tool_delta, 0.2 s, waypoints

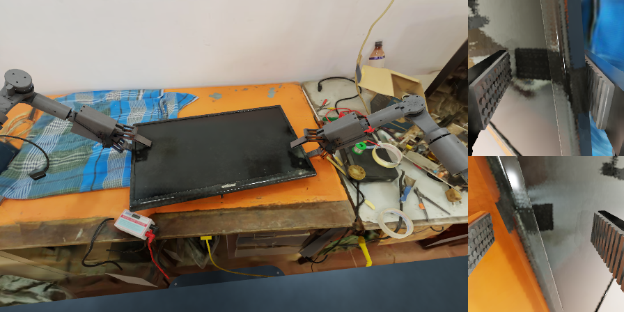R 221 584 465, -77 64 3, -64 -77 6, 69. L -297 573 471, 76 66 0, -66 76 0, 48. Base. Head -6 53. Camera 634, 1 80 60, 100 -1 0

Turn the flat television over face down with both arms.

R500502504500500499502 L500500500500500500490 B500500500 E500500
